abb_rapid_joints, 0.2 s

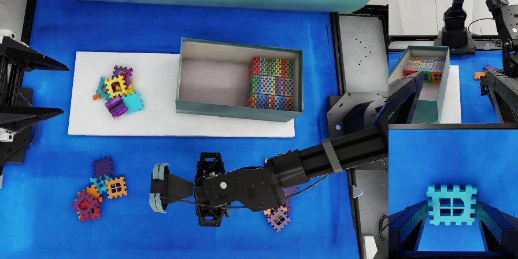R joints 19 28 7 1 56 20, -146 -58 16, -1 -2 -100, 100 -2 -1, 47. L joints -1 -56 71 0 -16 -1, -2 188 297, -1 -100 2, -100 1 2, 61. Camera -130 10 655, 20 -5 -98, 1 -100 6
T_ROB_R: MoveAbsJ [19.0,27.7,6.6,1.0,56.5,19.6], vmax, fine, tool0;
T_ROB_R: g_MoveTo 46.6;
T_ROB_L: MoveAbsJ [-0.7,-56.3,70.9,0.1,-15.8,-1.3], vmax, fine, tool0;
T_ROB_L: g_MoveTo 60.9;

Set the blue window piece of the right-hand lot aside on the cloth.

T_ROB_R: g_MoveTo 41.6;
